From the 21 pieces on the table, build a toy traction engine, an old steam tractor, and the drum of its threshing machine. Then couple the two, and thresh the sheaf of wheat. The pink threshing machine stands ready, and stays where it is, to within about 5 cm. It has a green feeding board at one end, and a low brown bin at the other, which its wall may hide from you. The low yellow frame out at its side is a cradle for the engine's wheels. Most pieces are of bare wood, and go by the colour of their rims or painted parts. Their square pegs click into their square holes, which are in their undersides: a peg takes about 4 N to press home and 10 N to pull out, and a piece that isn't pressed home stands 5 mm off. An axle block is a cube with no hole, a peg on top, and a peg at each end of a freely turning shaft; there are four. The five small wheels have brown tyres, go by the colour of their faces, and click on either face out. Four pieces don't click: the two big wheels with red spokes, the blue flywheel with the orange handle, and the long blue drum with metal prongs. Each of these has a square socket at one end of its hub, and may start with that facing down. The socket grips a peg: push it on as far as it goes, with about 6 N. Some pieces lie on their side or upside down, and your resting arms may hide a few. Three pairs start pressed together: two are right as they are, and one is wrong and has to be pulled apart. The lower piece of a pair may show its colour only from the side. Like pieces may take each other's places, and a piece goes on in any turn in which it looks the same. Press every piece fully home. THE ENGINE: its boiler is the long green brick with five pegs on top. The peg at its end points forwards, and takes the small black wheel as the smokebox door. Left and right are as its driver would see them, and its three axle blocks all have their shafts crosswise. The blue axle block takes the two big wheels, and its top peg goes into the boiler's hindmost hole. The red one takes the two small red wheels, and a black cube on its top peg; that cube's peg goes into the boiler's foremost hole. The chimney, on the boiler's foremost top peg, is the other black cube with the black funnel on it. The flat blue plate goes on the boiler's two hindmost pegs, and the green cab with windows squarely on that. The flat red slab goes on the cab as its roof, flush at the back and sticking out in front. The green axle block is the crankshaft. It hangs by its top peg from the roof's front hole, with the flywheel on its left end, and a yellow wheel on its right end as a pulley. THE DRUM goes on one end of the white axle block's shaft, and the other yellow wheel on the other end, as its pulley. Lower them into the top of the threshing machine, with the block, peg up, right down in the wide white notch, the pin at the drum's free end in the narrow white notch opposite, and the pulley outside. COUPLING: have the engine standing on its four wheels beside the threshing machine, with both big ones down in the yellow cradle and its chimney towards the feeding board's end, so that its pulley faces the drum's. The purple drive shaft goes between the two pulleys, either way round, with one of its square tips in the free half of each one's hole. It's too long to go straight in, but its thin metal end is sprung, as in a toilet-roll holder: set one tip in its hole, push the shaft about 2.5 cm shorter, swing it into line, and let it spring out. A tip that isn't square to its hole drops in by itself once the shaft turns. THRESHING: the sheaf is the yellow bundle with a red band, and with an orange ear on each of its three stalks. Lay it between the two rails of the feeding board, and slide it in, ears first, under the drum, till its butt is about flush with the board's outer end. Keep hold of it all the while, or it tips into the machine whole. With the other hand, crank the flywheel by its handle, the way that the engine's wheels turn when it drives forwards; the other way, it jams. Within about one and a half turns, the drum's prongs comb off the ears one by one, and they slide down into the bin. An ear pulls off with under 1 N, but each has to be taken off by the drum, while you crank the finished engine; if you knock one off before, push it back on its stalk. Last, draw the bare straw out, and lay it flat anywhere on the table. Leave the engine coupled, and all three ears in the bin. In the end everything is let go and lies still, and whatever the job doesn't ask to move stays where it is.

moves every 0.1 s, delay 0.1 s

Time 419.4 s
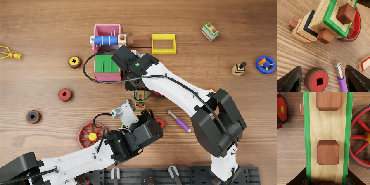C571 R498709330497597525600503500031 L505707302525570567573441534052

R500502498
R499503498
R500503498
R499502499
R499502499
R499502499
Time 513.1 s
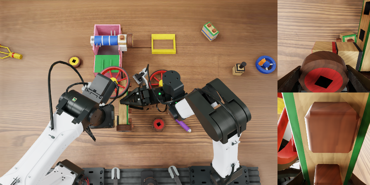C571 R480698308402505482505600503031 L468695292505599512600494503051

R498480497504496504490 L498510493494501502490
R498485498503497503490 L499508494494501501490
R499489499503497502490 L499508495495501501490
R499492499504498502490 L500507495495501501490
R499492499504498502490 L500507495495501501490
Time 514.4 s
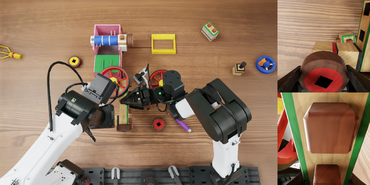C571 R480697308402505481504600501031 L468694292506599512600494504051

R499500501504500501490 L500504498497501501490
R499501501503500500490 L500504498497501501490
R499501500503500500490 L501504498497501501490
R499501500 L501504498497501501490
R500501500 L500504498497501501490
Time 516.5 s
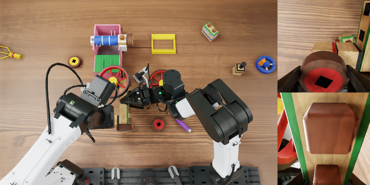C571 R481697308402505481504600504031 L468694292507599515600492504051

R497480496502495504490 L497516492491501503490
R497484497502496503490 L498514493492501503490
R498488497501497502490 L498514493493501502490
R498490498501497502490 L498512494493501502490
R498491498501497502490 L499512495493501502490
R498494498501498501490 L499510496494501502490
R499497498 L499509497495501502490
R499499499500499501490 L500507498496501501490
R499500499 L500506498496501501490
L500506498496501501490
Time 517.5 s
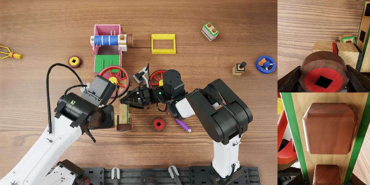C571 R481697308402505481504600505031 L468694292506599515600493505051

L500506498496501501490
L500507498496501501490
L500507497496501501490
R499502498 L500507497496501501490
R499502498 L500508497496501501490
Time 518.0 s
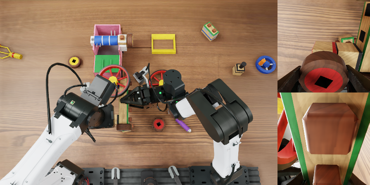C571 R481696308402504482503600507031 L468694293506599516600493505051

R499503498 L500509497495501501490
R499503498 L500509497495501501490
R499503498 L500509496495501501490
R499503498 L500509496495501501490
R499503498 L500509496495501501490
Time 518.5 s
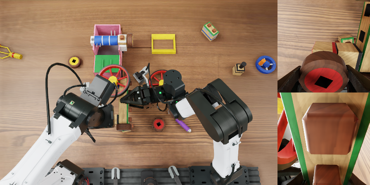C571 R480696308402504482503600506031 L468693293506599516600493505051

R500503498 L500509496495501501490
R500502498 L500509497495501501490
R500502498 L500509497495501501490
R499494498501498500490 L500513495495501501490
R498485497502497502490 L500516494495500501490
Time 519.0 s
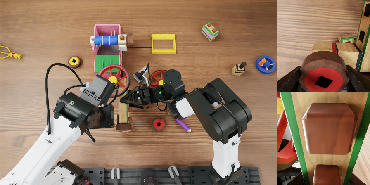C571 R480696308402504481503600505031 L468693293506599516600493505051

R497477496504496504490 L498520490492499503490
R496469495505495505490 L497524487488497505490
R497470495505495505490 L497522489491500503490
R497470495505495505490 L497521491494504502490
R497470495505495505490 L496521490492505502490
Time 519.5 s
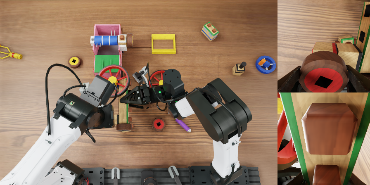C571 R480697308402504481504600503031 L468694293507598516600492506051

R497470495505495505490 L496521490490504502490
R497470495506495505490 L497521489490500504490
R497470495506495505490 L498521489491496506490
R497470495506495505490 L498521489491497505490
R497470495506495505490 L496521490490499503490
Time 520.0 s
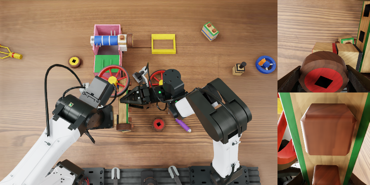C571 R480696308402504481504600503031 L468694293507598517600492505051

R497476496505496504490 L497517493492501502490
R498481497505497504490 L499515494493501502490
R498485497504498503490 L499513496494501502490
R499488497504498502490 L499512497495501501490
R499489498504499502490 L499512496494501502490
R499491498504499502490 L499511497495501501490
R500494498503500501490 L500509498496501501490
R500497498 L500507499497501501490
R500500498502500500490 L501506500
L501506500
L501506500
L501506500
L501506500
L501506500
L501506500
L501506500
L501506500
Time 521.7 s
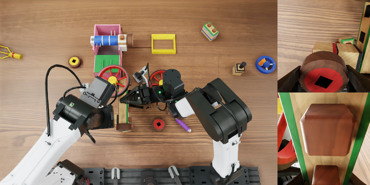C571 R480697308402504481503600504031 L468694293506598517600493506051

L501505500
L501505500
L501505500
L501505501
L501505501
L501505501
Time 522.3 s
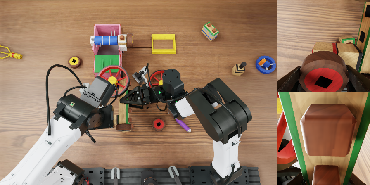C571 R480697308402504480504600504031 L468694292506598517600493506051

L501505501
L501505501
L501505501
R500491498501499502490 L500510498497501501490
R499483497502497503490 L500516494495500501490
R498475496503496504490 L498520491492498503490
R497468495504494506490 L497525487488497504490
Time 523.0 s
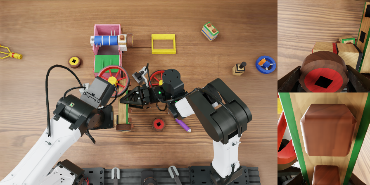C571 R480697308402504480503600505031 L468694292506598517600493506051

R497468495504494506490 L497523489491500503490
R498469495503494505490 L498521491494504501490
R498469494503494505490 L498521490492505501490
R498469494503493505490 L498521489489504501490
R498469494503493505490 L498521489489500503490
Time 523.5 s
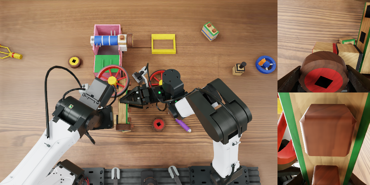C571 R480697308402505481504600505031 L468694293506598519600493506051

R498469494503493505490 L499521489491496505490
R499469494504493505490 L499521489490498504490
R499469494504493506490 L498521490490500503490
R499475495503495505490 L498517493491501502490
R500480496502496504490 L499515494493501502490
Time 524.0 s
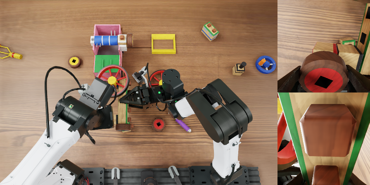C571 R480697308402505481504600505031 L468694293506598519599493508051

R500485496501496503490 L501513495494502501490
R500487496501497502490 L501513495494502501490
R500488497501497502490 L501513495494502501490
R501491497501497502490 L501511496495502501490
R501494497500498501490 L501510497496502500490
R501497498 L502508498496502500490
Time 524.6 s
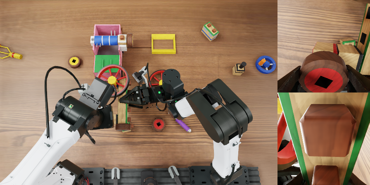C571 R480696308402505482504600505031 L467694293505598519599493508051

R502499498500499501490 L502507499497502500490
R502499498 L502507499497501500490
R502499498 L502507499497501500490
R502499498 L502507499497501500490
R502499498 L502507499497501500490
R501499498 L502507499497501500490
R501499498 L502507499497501500490
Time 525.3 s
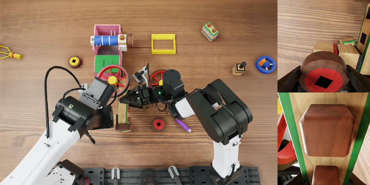C571 R480696308402504482503600506031 L467694293506598519599493508051

R501500498 L502507499497501500490
R501500498 L502507499497501500490
R501500498 L502508499496501500490
L502508499496501500490
L502508499496501500490
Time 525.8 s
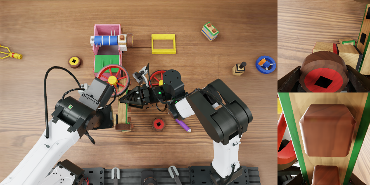C571 R480696308402504482503600506031 L468694293506598520599493508051

L502508499496501500490
L502508499496501500490
L502508499496501500490
L501502499498501500490
L499495499499500500490
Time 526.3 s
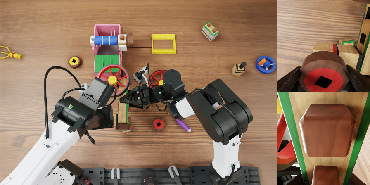C571 R480696308402504482503600505031 L468694293506598520599492508051

L499492499
L499492501
R499503503 L498491495499502502490
R499503505501503499490 L498489489499504502490
R499503507502504499490 L498490493500503503490
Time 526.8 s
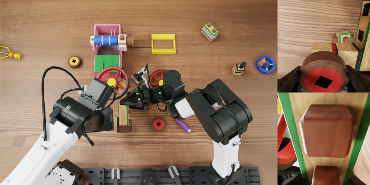C571 R480695306403503476502600504031 L469692289509598515599490506051

R500503511502506499490 L498490493500503502490
R500504513502507499490 L497489492500503502490
R500505514501508499490 L496488489499504502490
R500506515500508498490 L498489494500503501490
R499507515499509498490 L500489495501503500490
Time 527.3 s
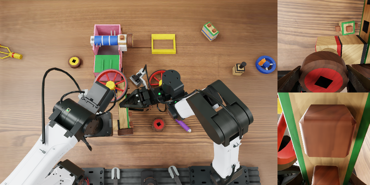C571 R480694303404502472500600506031 L468691285507599510600492504051

R499507514499509498490 L501488495501504500490
R499507513499508498490 L502487494501504499490
R499507512499508498490 L503486495502504498490
R499506510499507499490 L504485495502504498490
R500506507499505499490 L505484496503504497490
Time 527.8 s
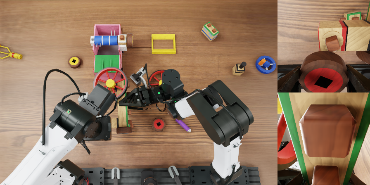C571 R480694306403503476501600507031 L466691281504600506600496502051

R501507501 L505484500504503496490
R502508498 L506484503505502496490
R502508496498499498490 L506485504504501496490
R502508496498499499490 L505485504504501496490
R501506496 L505485505504501496490
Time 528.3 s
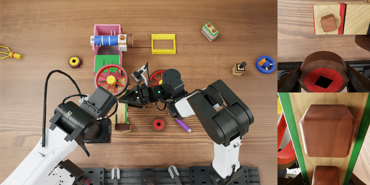C571 R479694308402503480502600507031 L466691279503600505600497500051

R501506496 L506485505505501496490
R502508496498499498490 L505487505504501496490
R501508496498499498490 L503491503503501497490
R501506497 L502495501
R501504498 L501498501
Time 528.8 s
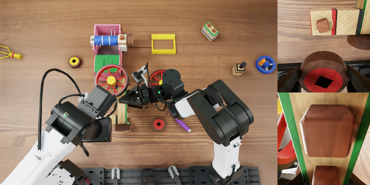C571 R480694308402503480502600507031 L468687280507599508600493499051

R501503498
R501502498
hold
hold
hold
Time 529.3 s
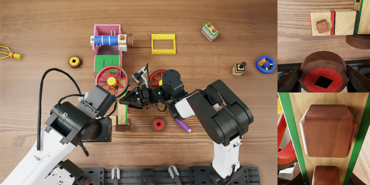C571 R480695307402504480503600506031 L468687280507599508600493498051

hold
L499501504501507501490
L499503509502513502490
L499504512502519503490
L498505514502522503490
L498505515503524503490
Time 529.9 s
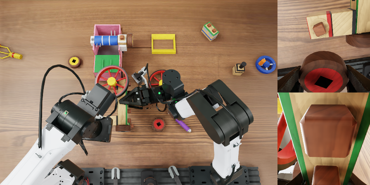C571 R480695307402504480503600506031 L468688282507599508599494485051

L499504514504525503490
L499504514504525503490
L498503515503524503490
L498503515503524503490
L498503515503525503490
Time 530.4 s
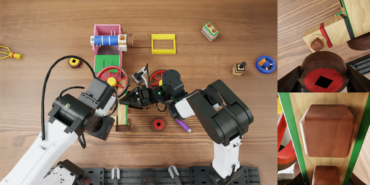C571 R480695307402504480503600506031 L467689286508599509590497457051

L498502511503518503490
L498502511503517503490
L498502512503517503490
L498502512502515502490
L498503509502510502490
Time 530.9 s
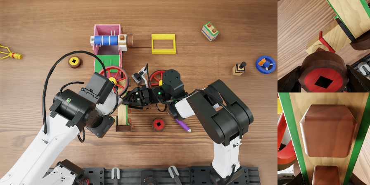C571 R480695307402504479503600506031 L467689289508599509577500436051

L498503506501505502490
L498504505
L498505504
L498505504
L498505504
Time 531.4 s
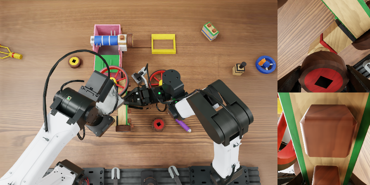C571 R480695307402504479503600506031 L467689290508599509572500430051

L498506504
L498506503
L497507503
L497507502
L497508502
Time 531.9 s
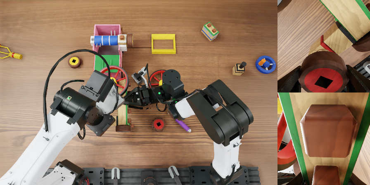C571 R480695307402504479503600506031 L467689291509599510572501430051

L497508502
L497508501
L496509501
L496508501
L496508499
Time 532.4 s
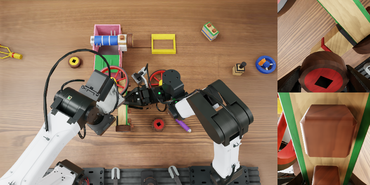C571 R480695307402504479503600506031 L468690291509599511572501430051

L496507498
L497505498
L498503499
L498501500
hold
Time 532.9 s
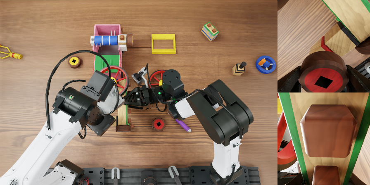C571 R480695307402504479503600506031 L467691291508599509572501431051

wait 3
L501501499
L502502499
L502503499
L502502499
L502502499
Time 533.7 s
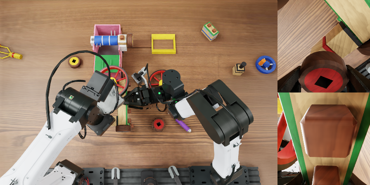C571 R480695307402504479503600506031 L467692291507599509572501431051

L502502499
L502502499
L502502498
L502502498
L501503498
L501503499
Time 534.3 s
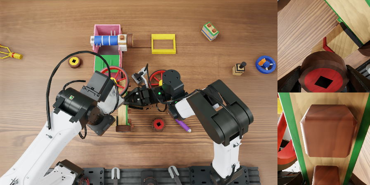C571 R480696307402504480503600506031 L467692291507599509572501431051

L501502499
R499498501 L501502499
L501502499
R499499501 L501503499
L501503498
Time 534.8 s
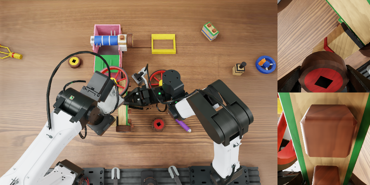C571 R480696307402504480503600506031 L467693291507599510573502431051

R499499501 L501503498
L501504498
L501504498
L501505498
L501505497
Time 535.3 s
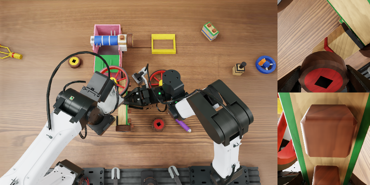C571 R480696307402504480503600506031 L467693292507599511573502432051

L501505497
L501504497
R499498499 L501504497
L501504497
L501504497
L501504497
L501504497
L501504497
L501504497
L501504497
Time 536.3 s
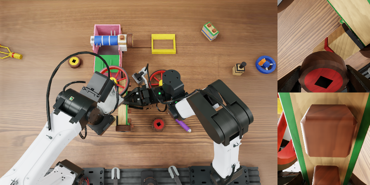C571 R480696307402504480503600506031 L467693292507599511573503432051

L501504497
L501504497
L499495498499500500490
L497486498500499500490
L492485492
L489484489
R500501502 L492486493502500498490
R501503502 L491489493
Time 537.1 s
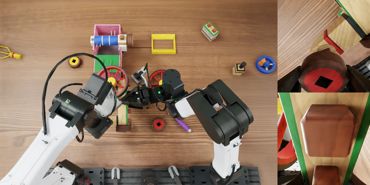C571 R480694307403503478502600504031 L464691288506599510573502432051

R501504502 L490491492
R500504501 L489491489
R500504501 L493493492
R501504502 L494494493
R501504501 L494495494
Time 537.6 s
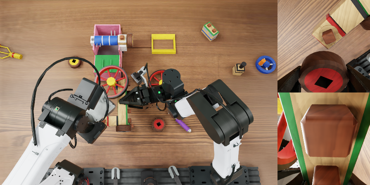C571 R480694307403503478502600506031 L461689285506599511574503433051

R501504500 L494494493
R501503500 L494494492
R501503499 L494494492
R501503498 L495494493
R501502498 L497495495
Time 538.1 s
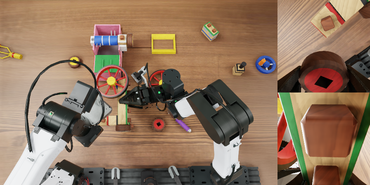C571 R480695307402504479502600507031 L458688283506599511574503433051

L499495497
L499496498
L500496498
L500496498
L500496498
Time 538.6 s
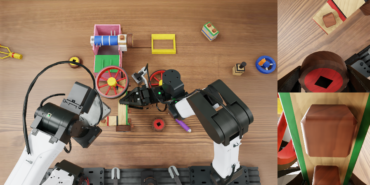C571 R480695307402504479503600506031 L457688282506599511574503433051

L501496498
L501496499
L502497500
L501497501
L501497502
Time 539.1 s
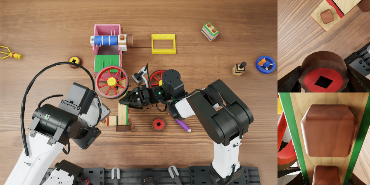C571 R480695307402504479503600506031 L457688281507599510573502432051

L501497502
L501497502
L501497502
L501497502
L501498502
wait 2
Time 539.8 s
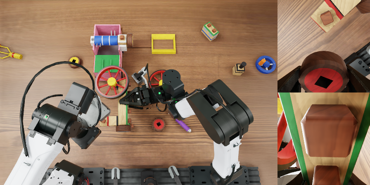C571 R480695307402504479503600506031 L458687282507599511573502432051

hold
L504501504501507501490
L508503508502514502490
L511504511502520503490
L511504512502523503490
L511504512503524503490
